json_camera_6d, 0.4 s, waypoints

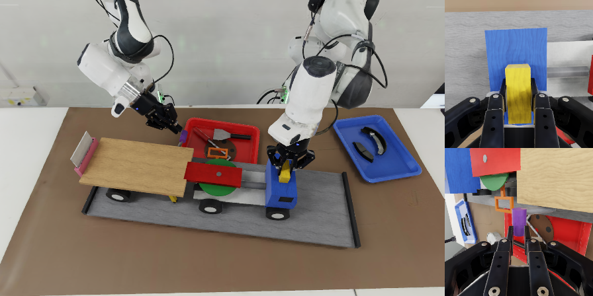R -154 -64 865, 66 57 49, -72 32 61, 16. L 188 71 775, -5 72 69, -99 -12 5, 28. Camera 907, 3 -58 -81
{"right": {"position": [-0.154, -0.064, 0.865], "rotation": [-0.187, 0.758, -0.625, -0.724, 0.324, 0.609], "gripper": 0.016}, "left": {"position": [0.188, 0.071, 0.775], "rotation": [-0.120, 0.681, -0.723, -0.992, -0.119, 0.053], "gripper": 0.028}}

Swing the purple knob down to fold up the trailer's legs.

{"right": {"position": [-0.126, -0.047, 0.878], "rotation": [-0.171, 0.755, -0.633, -0.836, 0.228, 0.498], "gripper": 0.016}, "left": {"position": [0.188, 0.071, 0.775], "rotation": [-0.121, 0.680, -0.723, -0.991, -0.119, 0.054], "gripper": 0.000}}
